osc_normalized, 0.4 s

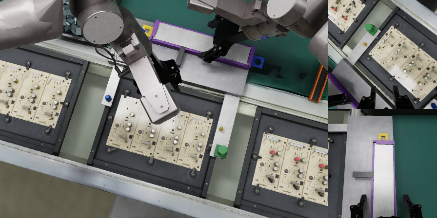R 482 55 64, 1 51 -86, 100 -2 0, 70. L 329 106 121, -14 -40 -90, -67 71 -21, 32. Camera 141 45 854, 20 8 -98, 27 -96 -2

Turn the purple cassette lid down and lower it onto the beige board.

[0.000, 0.047, -0.058, 0.005, -0.003, -0.004, 0.19, 0.064, 0.122, 0.133, -0.344, 0.232, 0.183, -0.34]
